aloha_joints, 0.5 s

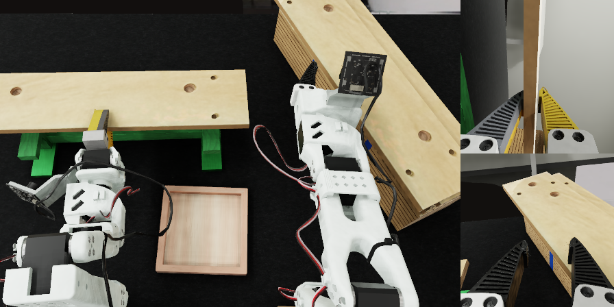R joints 2 -18 44 -10 -89, 293 -139 165, 96 -3 -26, -4 -100 -4, 27. L joints -11 0 76 -70 3, 249 140 121, 99 9 -8, 8 0 100, 8. Camera -13 -6 573, 43 -3 -90, 0 -100 3
[-0.189, -0.005, 1.322, -1.230, 0.045, 0.07, 0.030, -0.318, 0.771, -0.177, -1.551, 0.24]

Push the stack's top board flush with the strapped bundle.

[-0.189, -0.001, 1.316, -1.254, 0.039, 0.00, 0.018, -0.314, 0.776, -0.087, -1.670, 0.23]
